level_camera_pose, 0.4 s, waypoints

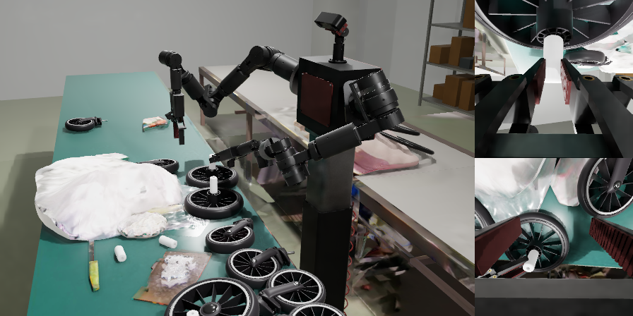R -256 708 2153, 1 100 0, -34 1 94, 86. L -101 782 2122, -52 45 73, -82 -1 -58, 19. Camera 897, 0 34 94, 100 0 0
R436677788501600500466501594086 L475695780448545573418499442019

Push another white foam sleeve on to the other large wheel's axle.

L474696780448545573418499442046
